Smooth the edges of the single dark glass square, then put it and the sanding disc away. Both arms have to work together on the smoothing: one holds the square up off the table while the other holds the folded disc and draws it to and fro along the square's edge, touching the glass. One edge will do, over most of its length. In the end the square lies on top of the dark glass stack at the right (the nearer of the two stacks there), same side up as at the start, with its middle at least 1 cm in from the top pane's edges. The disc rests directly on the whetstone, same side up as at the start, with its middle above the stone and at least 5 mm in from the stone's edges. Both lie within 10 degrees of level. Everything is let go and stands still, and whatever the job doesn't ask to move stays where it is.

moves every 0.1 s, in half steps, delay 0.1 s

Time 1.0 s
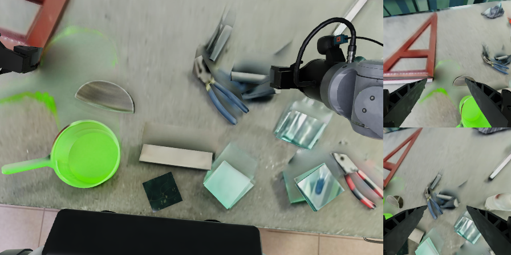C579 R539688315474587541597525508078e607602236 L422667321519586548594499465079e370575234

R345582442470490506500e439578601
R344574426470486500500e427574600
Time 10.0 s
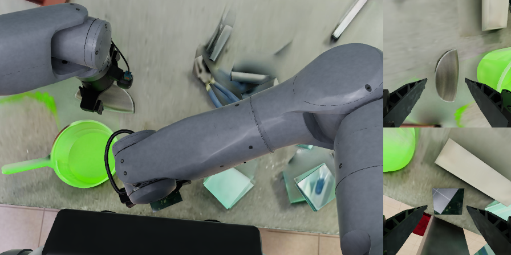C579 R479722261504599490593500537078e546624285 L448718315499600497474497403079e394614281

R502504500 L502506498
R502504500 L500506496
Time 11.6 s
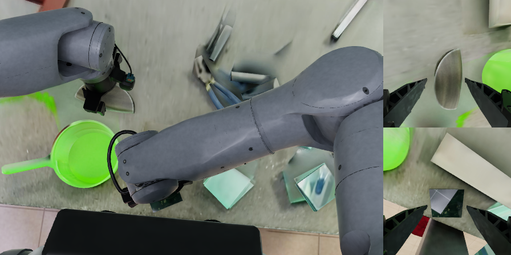C579 R480724261504599490593500537078e546625284 L448723316499600496474496403079e396616281

L502508496
R498502498 L502508498
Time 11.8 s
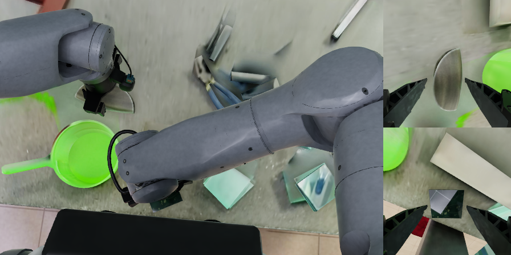C579 R480725261504599490593500537078e546625284 L448723315499600496474496403079e396617281

R500504500 L502508498
R500504500 L500508498
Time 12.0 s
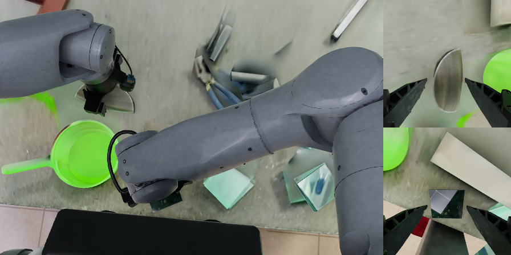C579 R479725261504599490593500537078e546625284 L448724316499600496474496404079e397617281

L502506496
R498504498 L502506496
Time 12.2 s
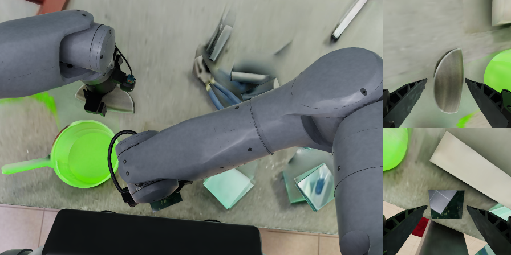C579 R480725261504599490593500537078e546625284 L448725316499600496474496404079e397617281

R498504498 L502506498
R500504500 L500506498
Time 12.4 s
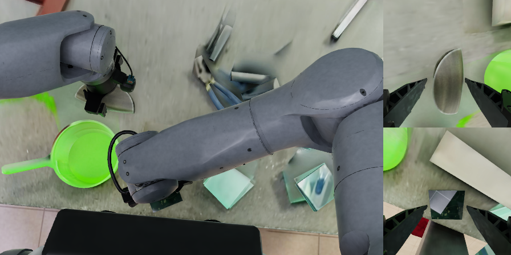C579 R479726261504599490593500537078e545626284 L448725316499600496474496404079e397617281

R500504500 L500506498
L502506496
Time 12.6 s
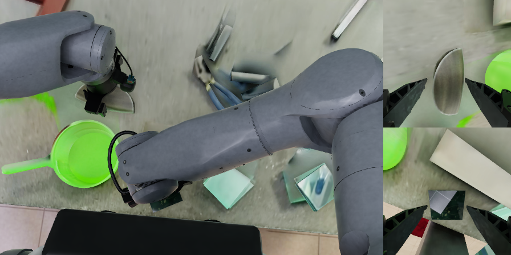C579 R479726261504599490593500537078e545626284 L448725316499600496474496404079e397618281

R500504500 L502504496
L502504496
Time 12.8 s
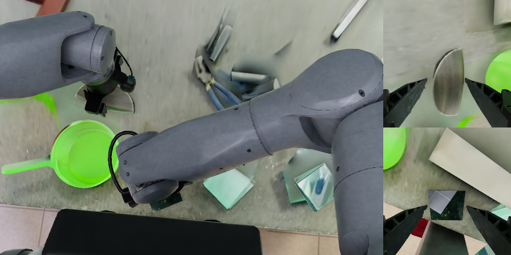C579 R480726261504599490593500537078e545626284 L448726316499600496474496404079e397618281

R498504500
R500500500 L500500500
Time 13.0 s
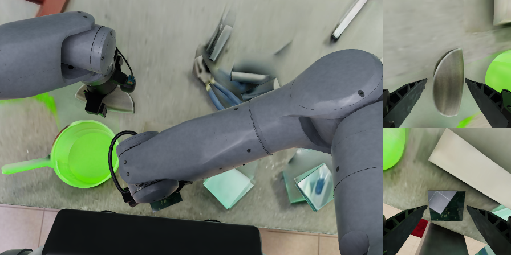C579 R480726261504599490593500537078e545626284 L448726316499600496474496404079e397618281

hold
R500498500
R500496500
hold
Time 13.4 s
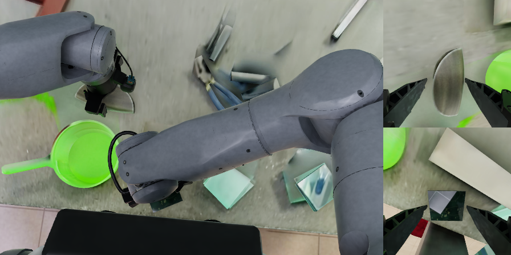C579 R480726261504599490593500537079e545626284 L448726316499600496474496404079e397618281

hold
hold
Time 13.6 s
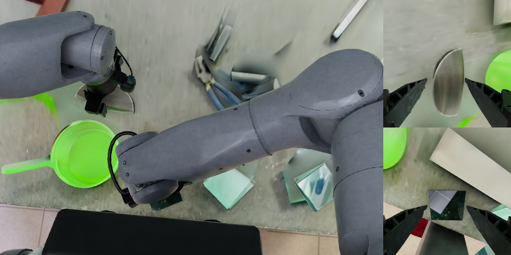C579 R480726261504599490593500537079e545626284 L448726316499600496474496404079e397618281

hold
R502500502
R500502500
R500504500
R500504500
R500506500
R500506500
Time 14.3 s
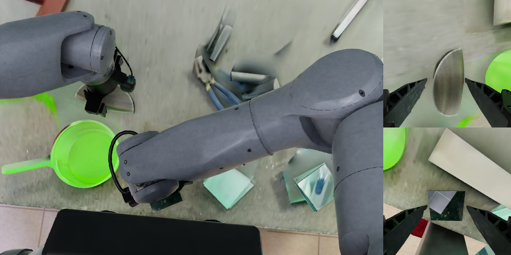C579 R480726261504599490593500537079e545626284 L448726316499600496474496404079e397618281

R500500500
hold
R500498500
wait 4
R500500500500500500460 L500500500500500500460
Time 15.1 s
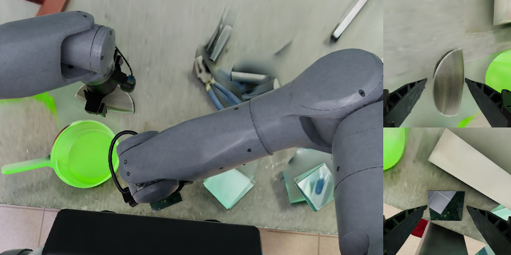C579 R480726261504599490593500537079e545626284 L448726316499600496474496404079e397618281

R500500500500500500460 L500500500500500500460
R500500500500500500460 L500500500500500500460
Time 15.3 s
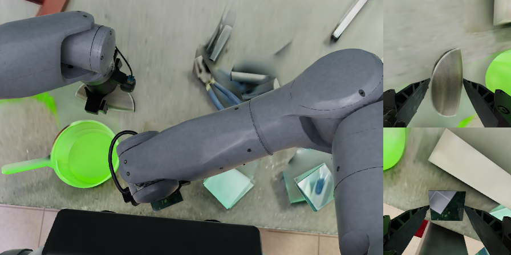C579 R480726261504599490593500537068e545626284 L448726316499600496474496404061e397618281

R500500500500500500460 L500500500500500500460
R500500500500500500460 L500500500500500500460
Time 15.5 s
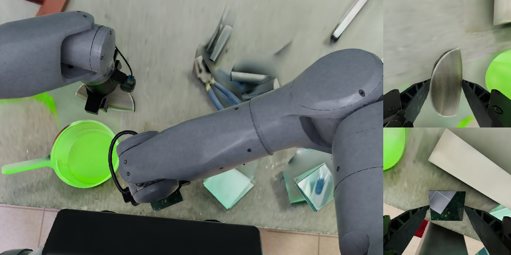C579 R480726261504599490593500537068e545626284 L448726316499600496474496404057e397618281

L500500500500500500460
R500488500 L502486506
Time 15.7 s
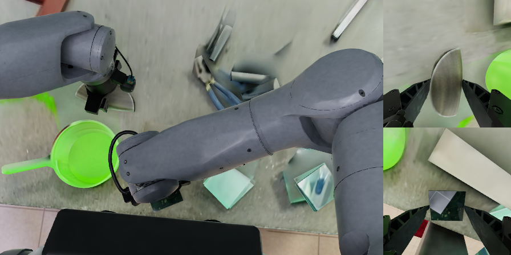C579 R480726261504599490593500537068e545626284 L448726316499600496474496404057e397618281

R500476500 L507472510
R502470506502496504490 L515462513502498496490
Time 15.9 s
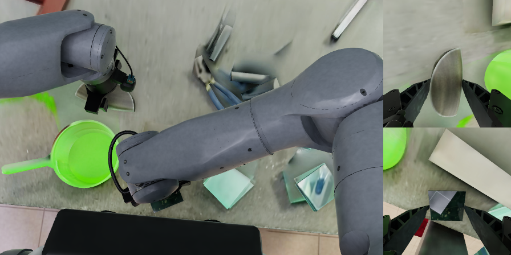C579 R480725261504599490593500537068e546625284 L449724316499600495474495404057e397617282

R505470512504492506490 L519462511502498494490
R513470523509484512490 L528462503501496488490
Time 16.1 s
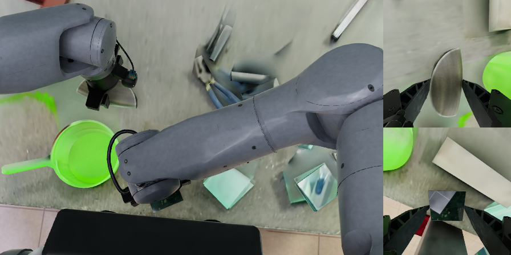C579 R480722261503600491592501539068e547623285 L450721317501600496474496403057e396616282

R518468531513476515490 L538462496503494482490
R528470535513474515490 L537462486503492478490
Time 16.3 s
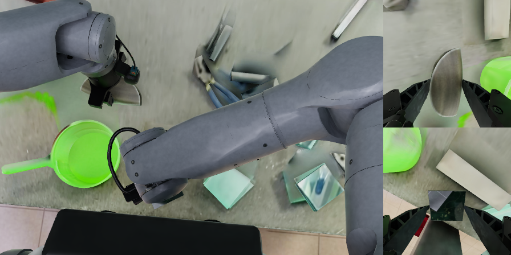C579 R480718264498600494589505545068e551620286 L454717317506600496476498403057e395615281

R528470537513472517490 L535464474501492478490
R532472538515472515490 L535464472503494478490
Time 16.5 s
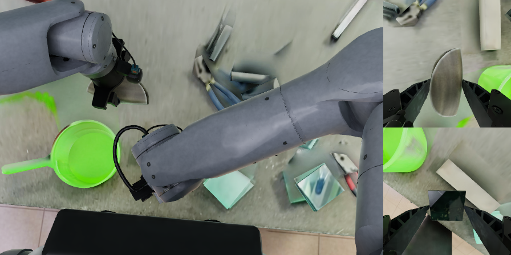C579 R482715267491600499583508555068e556616287 L458713315514599497478500402057e392614279

R532472536515472515490 L534464470503494478490
R530470534513472517490 L534464470501494478490
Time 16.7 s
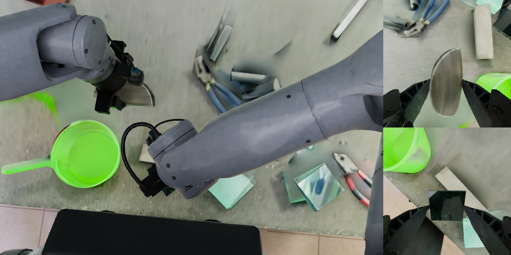C579 R484712271485599503576510564068e561611288 L462710312522598499481503402057e389614275

R532470536513474517490 L534464470501494476490
R532470538515474515490 L535464472503492476490
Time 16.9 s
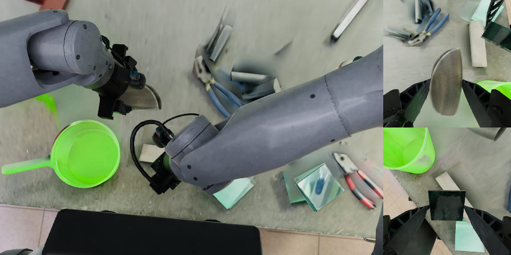C579 R486709274477597505568512572068e567606287 L466706309530595500483505402057e387613272

R532472538515474515490 L532464470501492478490
R530472538513474515490 L532464468501494478490
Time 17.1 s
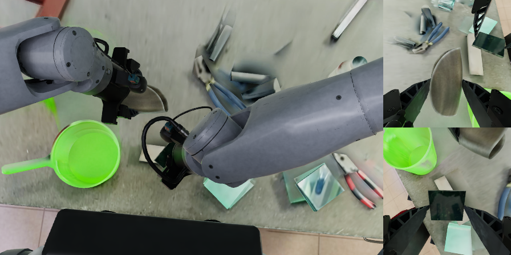C579 R489706278470595508559512580068e572601285 L470702306539592501487507401057e384612269

R532472538513474515490 L532464470503494478490
R532470538515474515490 L532464470501494478490
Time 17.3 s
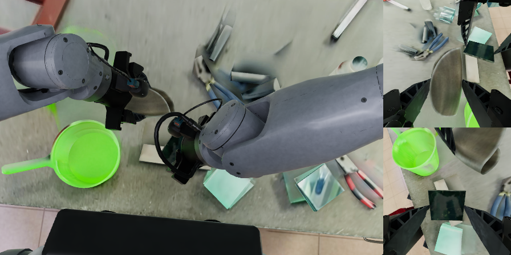C579 R491703281463593509550512586068e577596283 L474699304546589503489509401057e382612266

R532470538515474517490 L534464470501494478490
R530470538515474517490 L534464470501492480490
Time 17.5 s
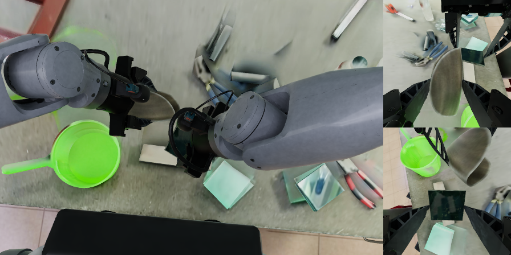C579 R493700284456589509539510591068e581591281 L478695301553585504492510401057e380611263

R532472542515474515490 L534464468501492478490
R532472542515474515490 L534464470503494478490
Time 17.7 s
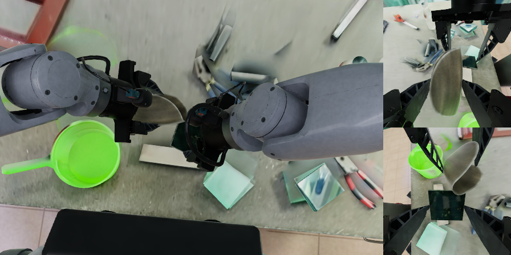C579 R495696287449586508529508596068e585587278 L481691298560580506496511401057e379610261

R532472542515476515490 L532466468501494480490
R528478537511482513490 L527472475501496482490
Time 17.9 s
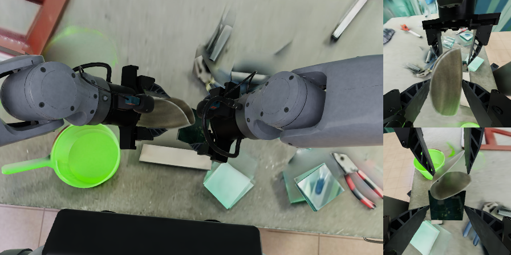C579 R497693291443582507518505598068e587584276 L485688295566575509499512401057e378610259

R522484529509486510490 L519480481501496486490
R515494515506492504490 L507490490500498494490
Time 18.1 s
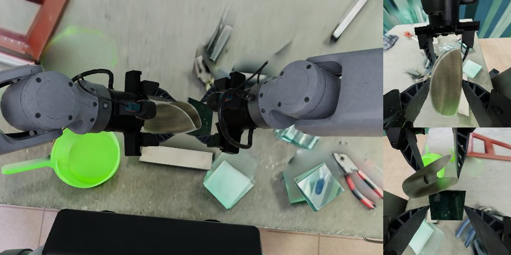C579 R499691294438578506511502599068e589582274 L488685293570571510502512401057e377609257

R508500508 L502496494
R504504502
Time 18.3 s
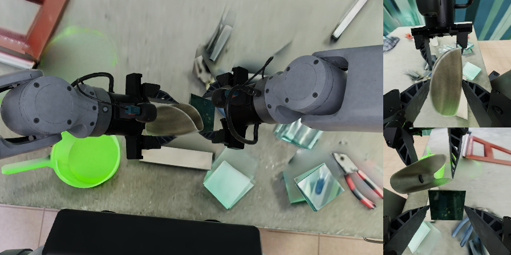C579 R500690295437578506509500600068e589582274 L489684292571569510502512401057e377609257

hold
hold
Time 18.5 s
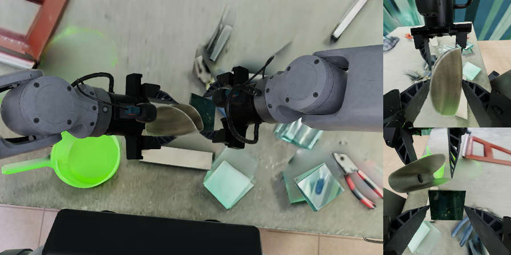C579 R501690296437578506509500600068e589582274 L489684292571569510502512401057e377609257

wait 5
L506506498
L514512495
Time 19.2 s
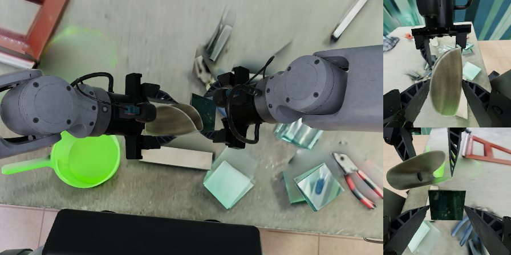C579 R501690296437578506509500600068e589582274 L489684292571569510502512401057e377609257

L514514503
L511512515
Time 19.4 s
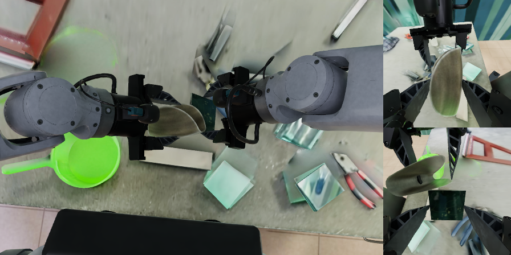C579 R501690296437578506509500600068e589582274 L490685292571569510502512401057e377610258

L507510526
L508506530
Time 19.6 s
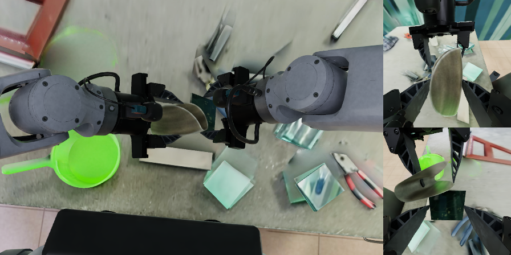C579 R501690296437578506509500600068e589582274 L491686293571569510502512401057e378612259

L508504532
L508504532
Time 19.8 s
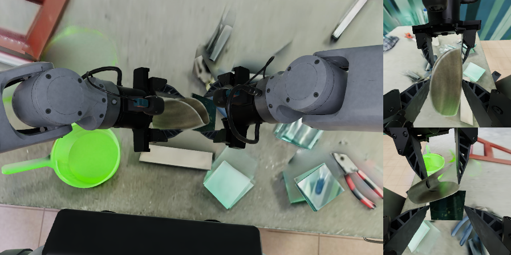C579 R501691296437578506509500600068e589582274 L492687296571569509502512401057e379613260

L506502532
R496498498 L504502532
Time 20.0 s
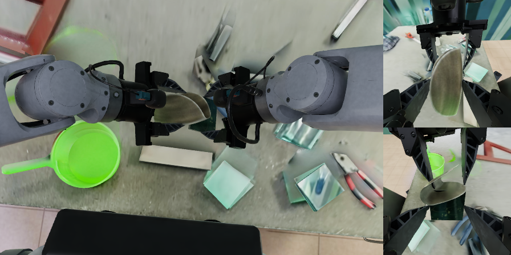C579 R501691296438578506509500600068e589582274 L492687298571569509502511401057e380614262

R496496498 L504500534
R496496498 L504500532
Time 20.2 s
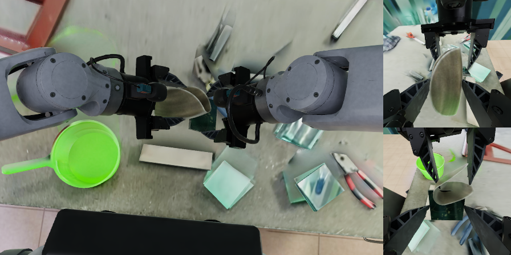C579 R501691296438578506509500600068e589582274 L492687301571570509502511401057e381614263

R498496498 L506500530
L505500528
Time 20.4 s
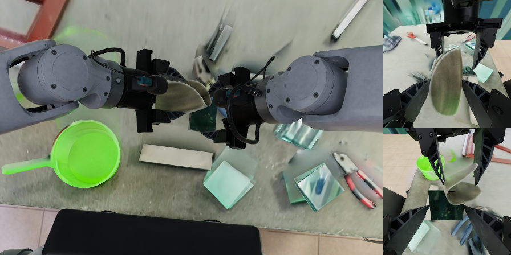C579 R501691296438578506509500600068e589582274 L493687304571570509502511401057e382615264

L503500510
R496498498 L500500492
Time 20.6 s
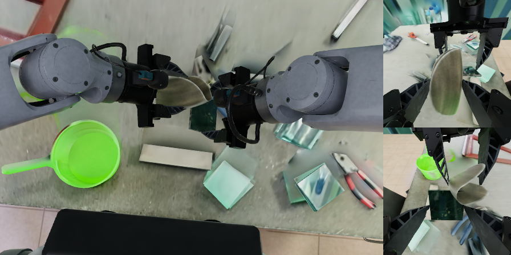C579 R501691296438578506509500600068e589582274 L493687306571570509502511401057e383615265

L499500478
L498502468
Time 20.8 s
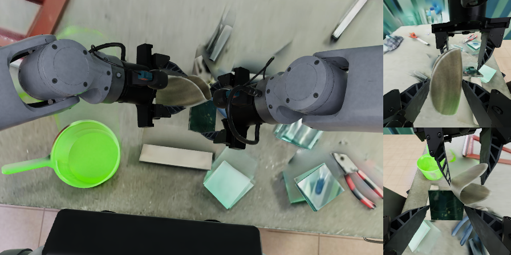C579 R501691295438578505509500600068e589582274 L493687305571569511503512401057e382615264

R500500504 L498504464
R500500504 L498504464
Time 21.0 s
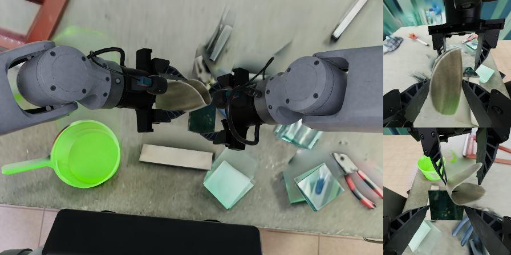C579 R501690295437578505509500600068e589582274 L493686303571569511503513401057e381614263

R500500504 L498504464
L496506464
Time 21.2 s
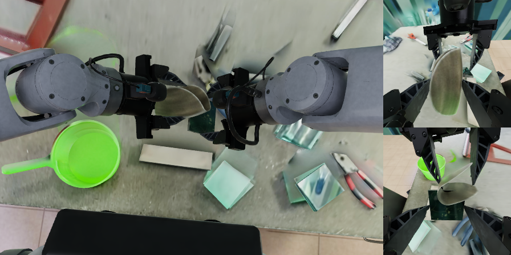C579 R501690295437578505509500600068e589582274 L492686300571569511503513401057e381614262

L496506464
L498506464
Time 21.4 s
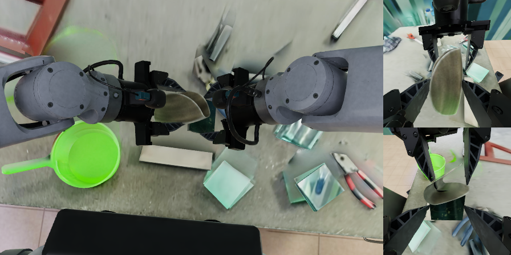C579 R501690295437578505509500600068e589582274 L492686297571569511503513401057e380613261

L498504466
L498504468
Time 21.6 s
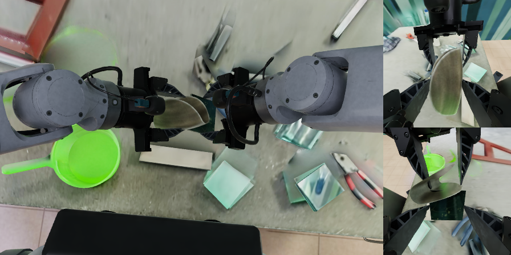C579 R501690295437578506509500600068e589582274 L492686295571569511503513401057e379612260

L499504488
L500504504
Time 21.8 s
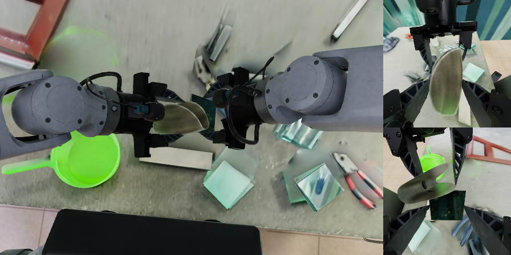C579 R501690295437578506509500600068e589582274 L492686293571569511503513401057e379612259

L503504518
L503504526
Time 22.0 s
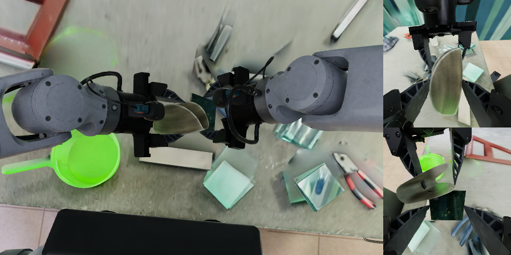C579 R501690296438578506509500600068e589582274 L492687293571569510502512401057e379612259

R500500496 L502502532
R498498494 L502500534
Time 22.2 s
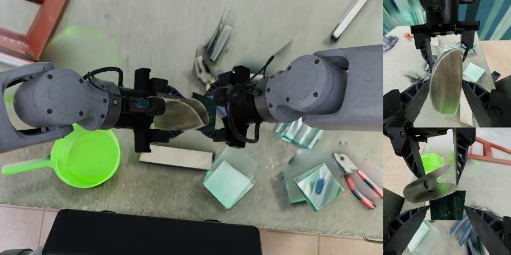C579 R501691296438578506509499600068e589582274 L492687295571569509502511401057e380613260

R498498494 L504500534
R500500496 L506500532
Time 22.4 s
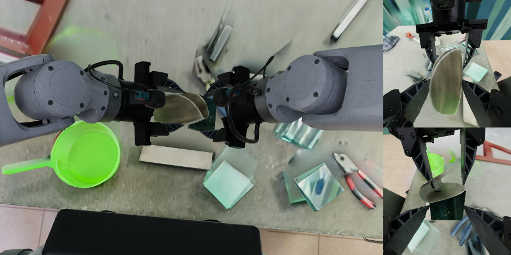C579 R501690296438578506509500600068e589582274 L492687298571570509502511401057e380613261

L506500532
L504498534
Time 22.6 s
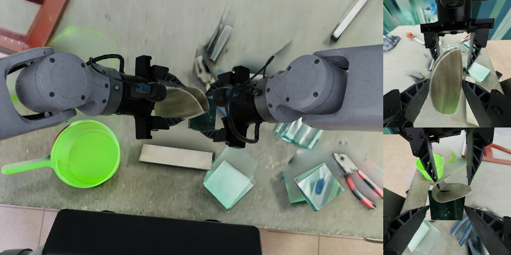C579 R501690296438578506509500600068e589582274 L492687301571570509502511401057e381614263

L504498532
L503500528
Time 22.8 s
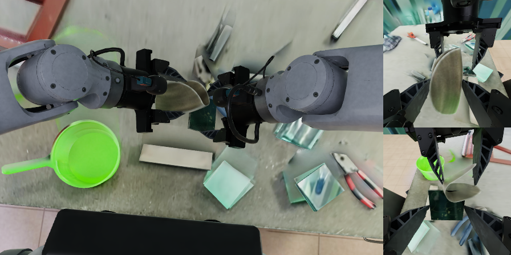C579 R501690296438578506509500600068e589582274 L492687304571570509502511401057e382614264

L502500508
L502500492
